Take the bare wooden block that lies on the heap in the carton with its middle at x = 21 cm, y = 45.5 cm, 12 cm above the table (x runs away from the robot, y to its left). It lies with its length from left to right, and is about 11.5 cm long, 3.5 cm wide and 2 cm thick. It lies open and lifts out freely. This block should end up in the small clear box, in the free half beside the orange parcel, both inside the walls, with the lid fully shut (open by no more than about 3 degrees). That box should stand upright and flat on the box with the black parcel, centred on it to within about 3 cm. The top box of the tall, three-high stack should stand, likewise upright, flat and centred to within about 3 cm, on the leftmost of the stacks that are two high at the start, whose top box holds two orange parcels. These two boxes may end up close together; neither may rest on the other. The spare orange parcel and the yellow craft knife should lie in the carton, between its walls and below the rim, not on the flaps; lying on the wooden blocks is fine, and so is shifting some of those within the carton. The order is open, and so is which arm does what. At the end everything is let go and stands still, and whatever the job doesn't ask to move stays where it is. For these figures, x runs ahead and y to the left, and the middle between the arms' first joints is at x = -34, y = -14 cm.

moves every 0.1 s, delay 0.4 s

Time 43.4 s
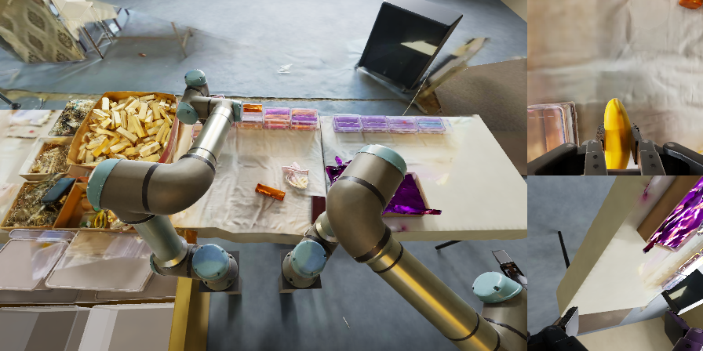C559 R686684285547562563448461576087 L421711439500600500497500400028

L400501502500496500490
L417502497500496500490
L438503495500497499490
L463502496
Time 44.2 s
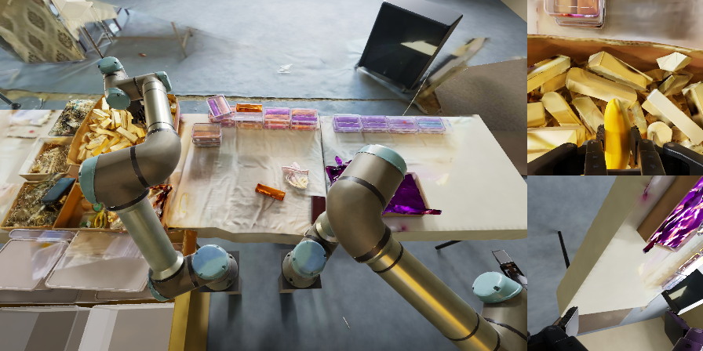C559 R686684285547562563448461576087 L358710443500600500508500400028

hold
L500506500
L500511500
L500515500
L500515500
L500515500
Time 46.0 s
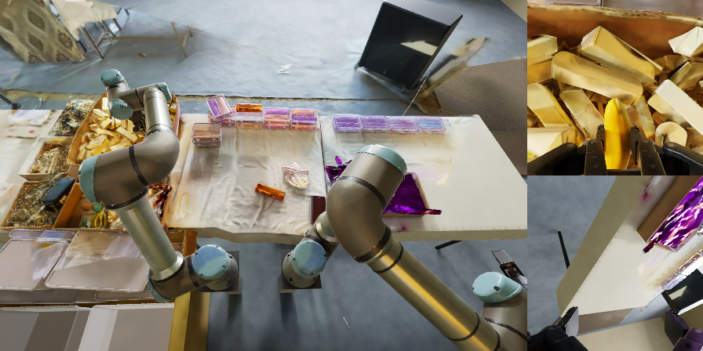C559 R686684285547562563448461576087 L357723443500600500508500400028

L500500500500500501507
L500494500
L500489500
L500488500
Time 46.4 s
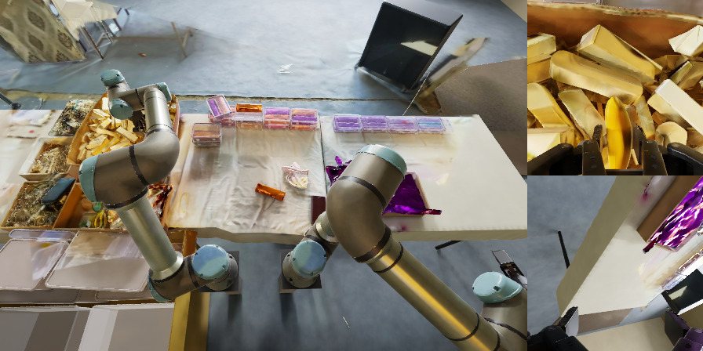C559 R686684285547562563448461576087 L357723443500600500508500400042

L500487500
L500485500501500500505
L500485500501500500505
L500486500501500500511
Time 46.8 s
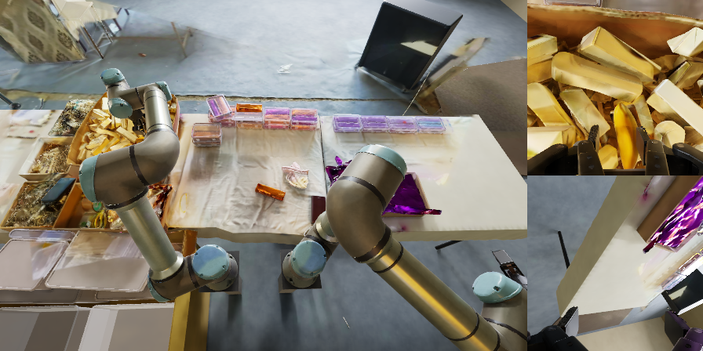C559 R686684285547562563448461576087 L357721443500600499508499400042

L499486500500500500507
L500491500500500500506
L500494500
hold
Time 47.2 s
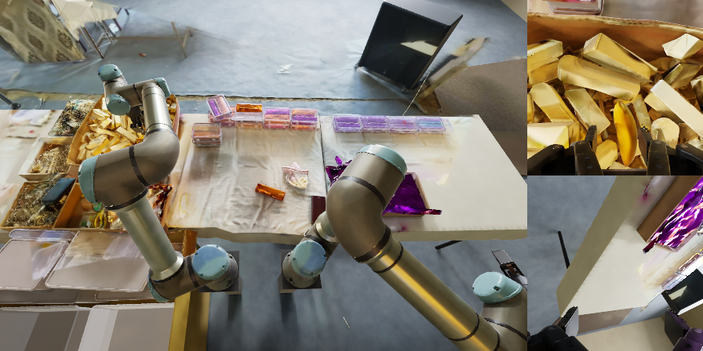C559 R686684285547562563448461576087 L357716443500600500508500400047

hold
hold
L493502489
L480510464500499500500
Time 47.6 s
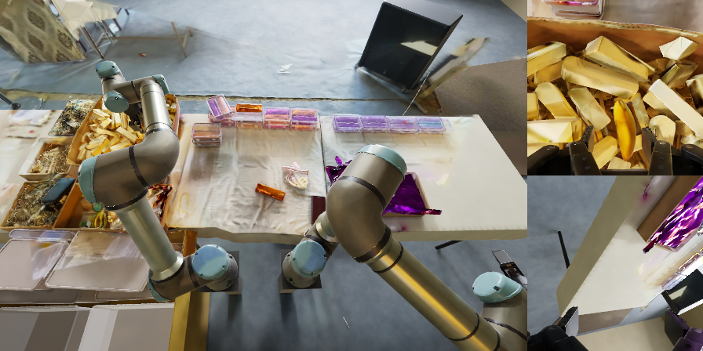C559 R686684285547562563448461576087 L357714443500600500508500400053

L470518440
L474517442500498500500
L487509469
L496502492
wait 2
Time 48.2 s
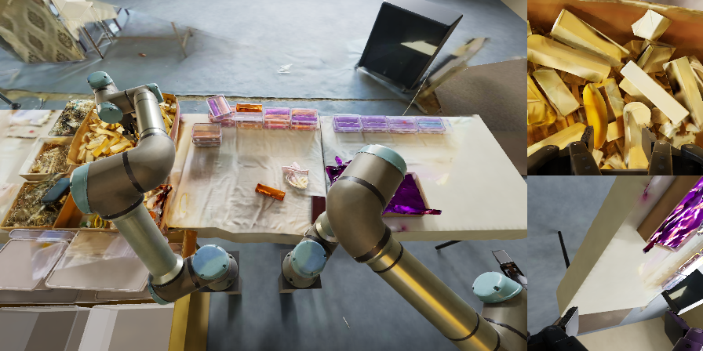C559 R686684285547562563448461576087 L350719426500600500509500400053

hold
L499506500
L497511500500498500500
L496515500
L496516500500497500500
L498516499
L499517499
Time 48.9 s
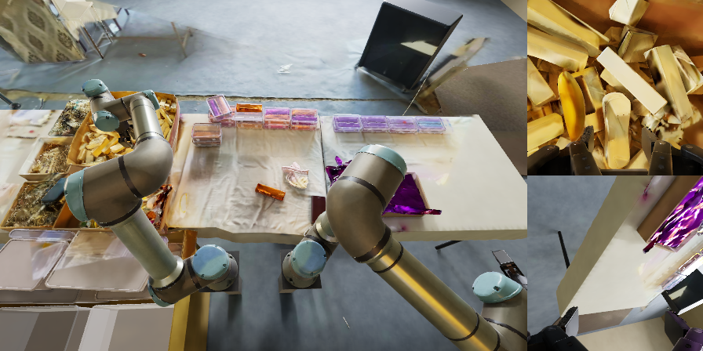C559 R686684285547562563448461576087 L348720424500600500510500401053

L500516499
L500517500
L500515499
L500513499
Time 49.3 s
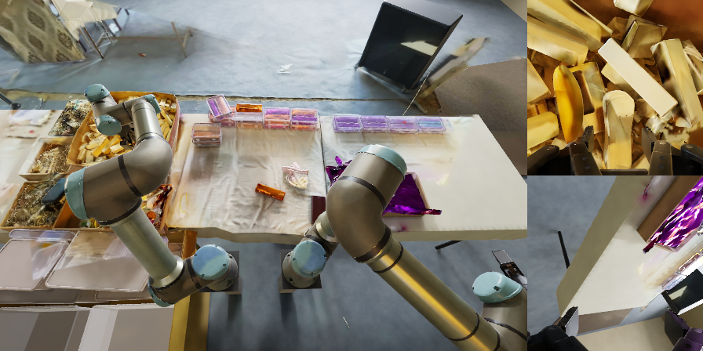C559 R686684285547562563448461576087 L347726424500600500512500401053

L500508499499500500460
L500506500499500500460
L500503500500500500460
L500502500500500500462
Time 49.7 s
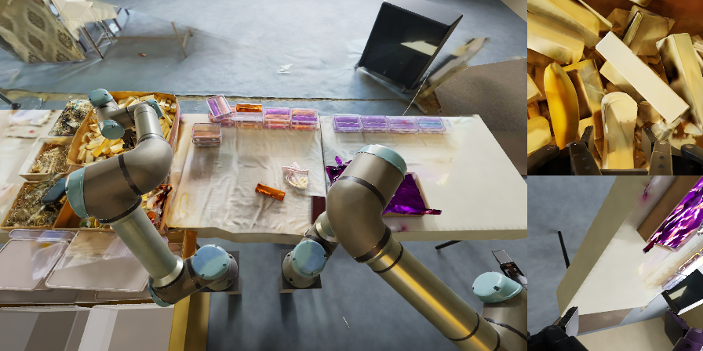C559 R686684285547562563448461576087 L347730424500600500512500401053

L500502500500500500462
L500501500500500500462
L500496500
L500491500
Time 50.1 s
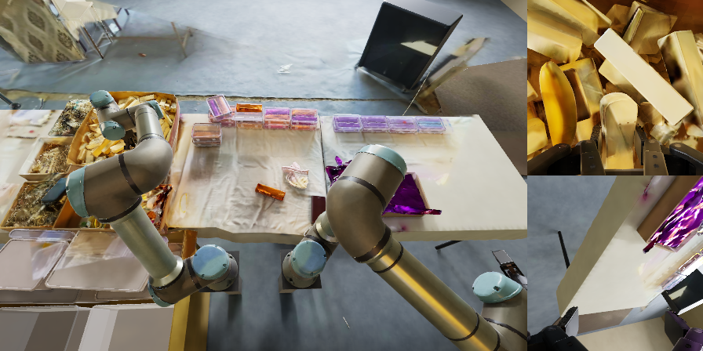C559 R686684285547562563448461576087 L347731424500600500513500401038

L500485499
L500483500
L500483500
L500484500
L500483500
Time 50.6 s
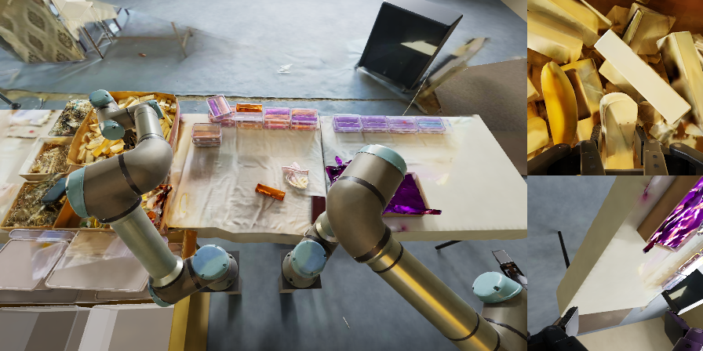C559 R686684285547562563448461576087 L347729424500600500513500401038

L500483500
L500483500
L500484500
L500484500
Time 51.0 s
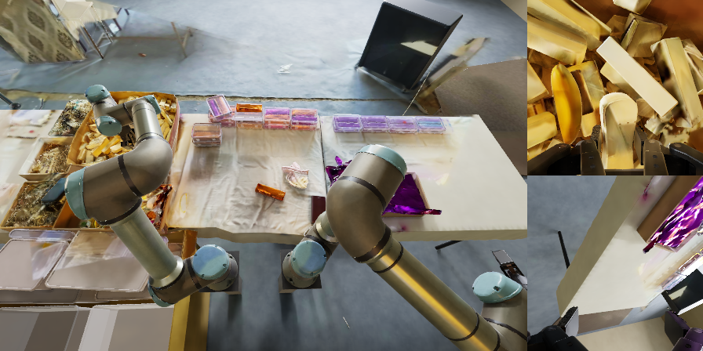C559 R686684285547562563448461576087 L347724424500600500512500401038

L500484500
L500489500
L500494500
hold
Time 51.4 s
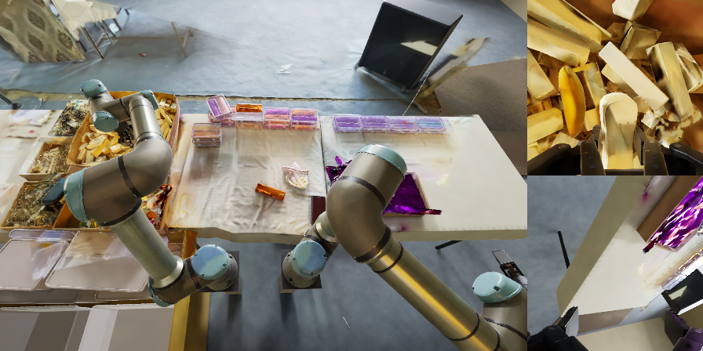C559 R686684285547562563448461576087 L347718424500600500512500401038

hold
L516491514
L558471546501501498490
L614446580501501497490
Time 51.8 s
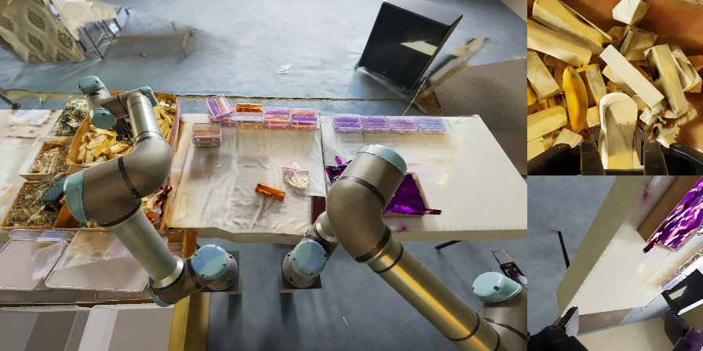C559 R686684285547562563448461576087 L347716424500600500512500401038

L592458561501501497490
L608455555500501497490
L612455543500501497490
L599460538
L558479516500501498490
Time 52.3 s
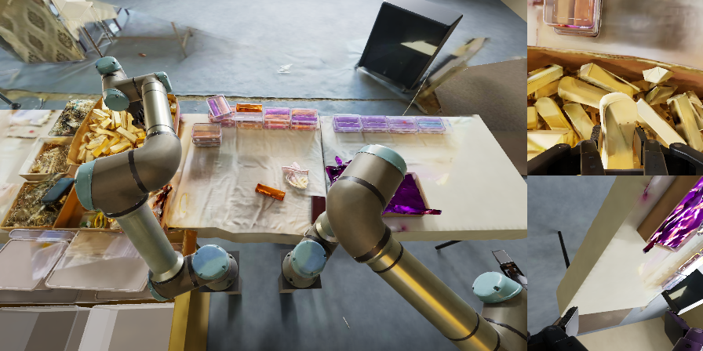C559 R686684285547562563448461576087 L378700447503600501511501401038

L519495504
L516495504
hold
hold
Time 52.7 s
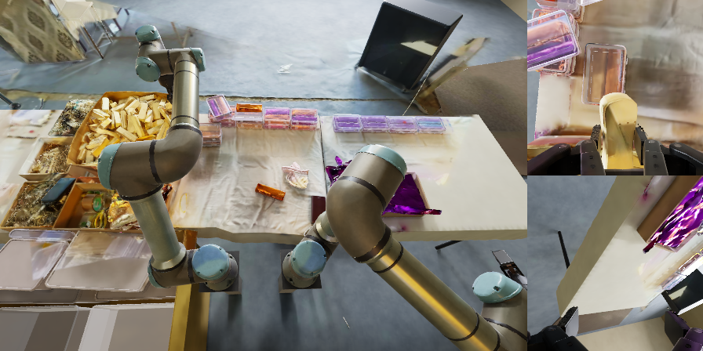C559 R686684285547562563448461576087 L407688459506600502510501401038

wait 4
L519510515
L571534548500503499490
L640565581500507497490
L613552561500506497490
L633563553499506496490
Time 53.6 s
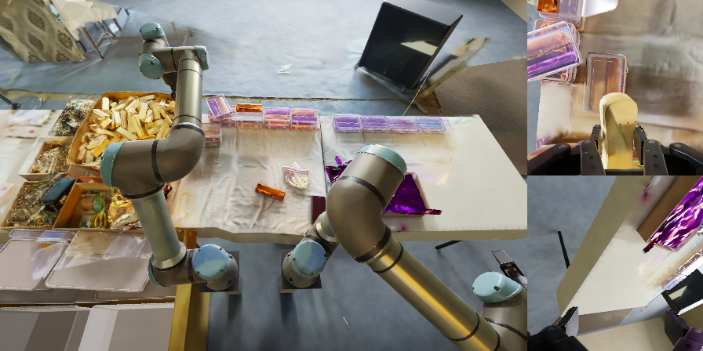C559 R686684285547562563448461576087 L413690463506600502510501400038

L638565539499506497490
L625557533499506497490
L572534512499503499490
L525511504
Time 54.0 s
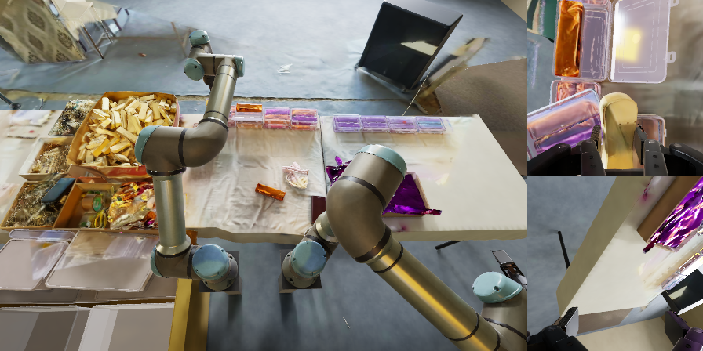C559 R686684285547562563448461576087 L447706484509600501504501400038

L521509503
hold
hold
hold
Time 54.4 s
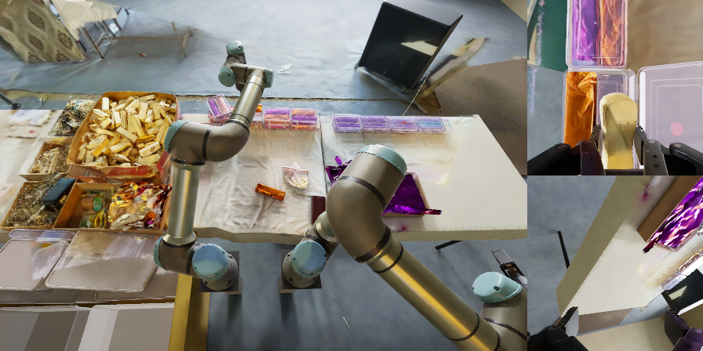C559 R686684285547562563448461576087 L484724494512599499498499400038

L500505499
L500510498
L500513498
L500511500
L500510500
L500511500
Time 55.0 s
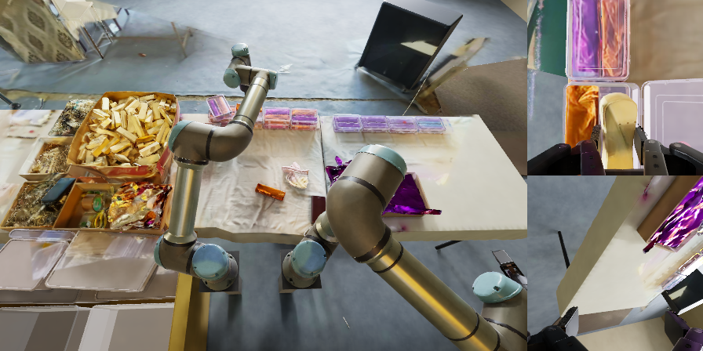C559 R686684285547562563448461576087 L484726494512599499498499400038

L500511500
L500509500
L500506500
L500503500
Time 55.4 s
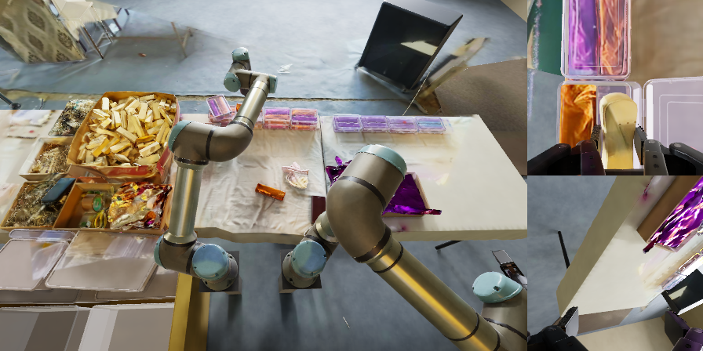C559 R686684285547562563448461576087 L484730494512599499498499400038

L500500500500500500514
L500499500500500500513
L500499500500500500513
L500499500500500500507
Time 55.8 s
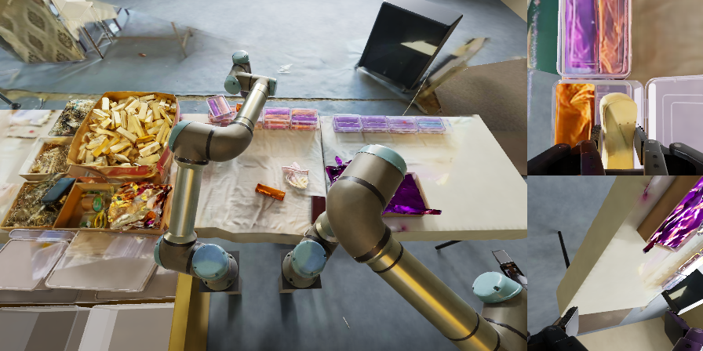C559 R686684285547562563448461576087 L484733494512599499498499400038

L500494500
L500489500
L500484500
L500482500
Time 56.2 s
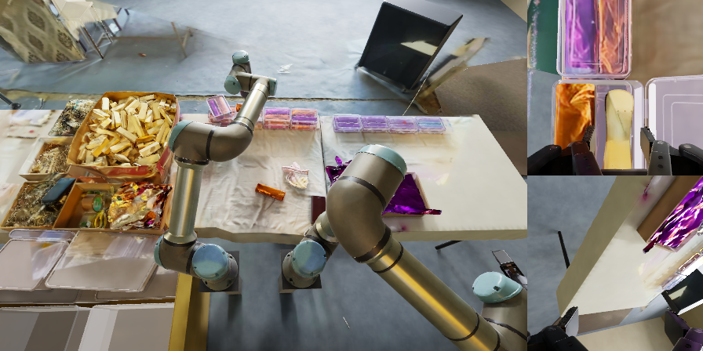C559 R686684285547562563448461576087 L484732494512599499498499400051

L500482500
L500483500
L500483501
L500483500
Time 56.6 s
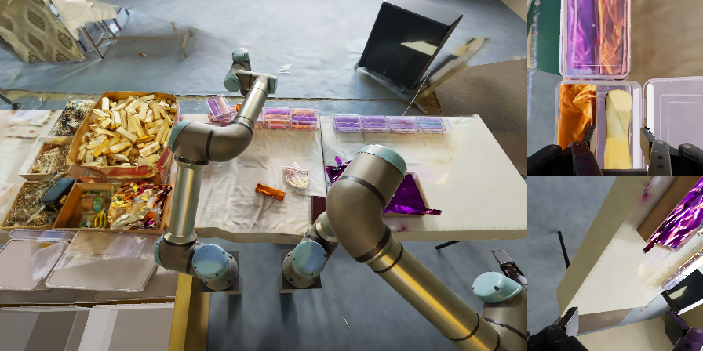C559 R686684285547562563448461576087 L484729494512599499498499400050

L500483501
L500484500
L500488500
L500495500
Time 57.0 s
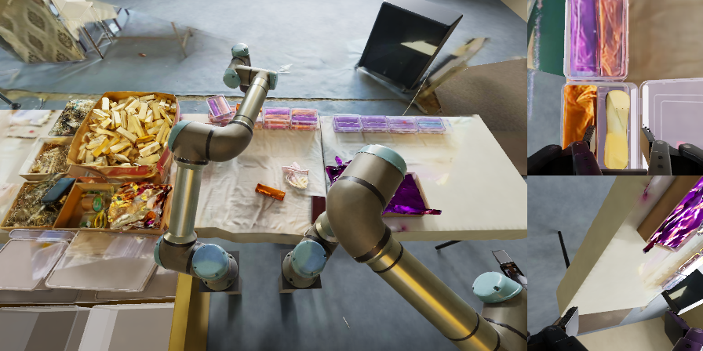C559 R686684285547562563448461576087 L484723494512599499498499400050

hold
hold
hold
hold
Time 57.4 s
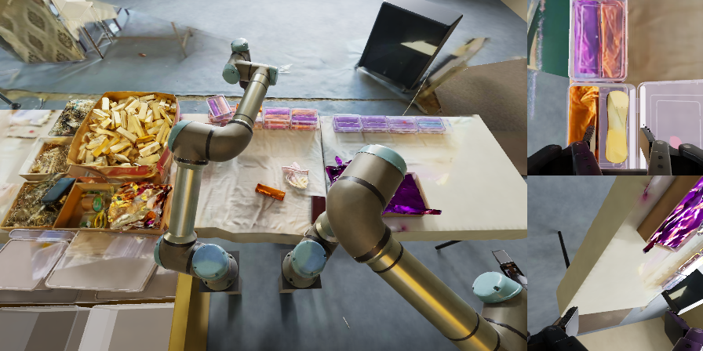C559 R686684285547562563448461576087 L484719494512599499498499400050

L500497494
L498489479500500502500
L495479460501500505500
L491472444501501508500
L488475438501501508500
